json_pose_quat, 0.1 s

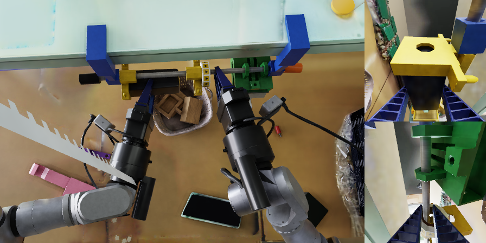R 517 -81 333, 97 20 -17, -17 -1 -99, 21. L 501 80 285, 98 -18 1, -1 0 100, 53. Camera 253 2 924, 24 0 -97, 0 -100 0
{"right": {"position": [0.517, -0.081, 0.333], "rotation": [0.506, -0.584, 0.492, -0.402], "gripper": 0.021}, "left": {"position": [0.501, 0.080, 0.285], "rotation": [0.546, 0.542, 0.449, 0.454], "gripper": 0.053}}

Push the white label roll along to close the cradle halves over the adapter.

{"right": {"position": [0.516, -0.070, 0.332], "rotation": [0.505, -0.584, 0.493, -0.400]}, "left": {"rotation": [0.546, 0.543, 0.450, 0.454], "gripper": 0.012}}
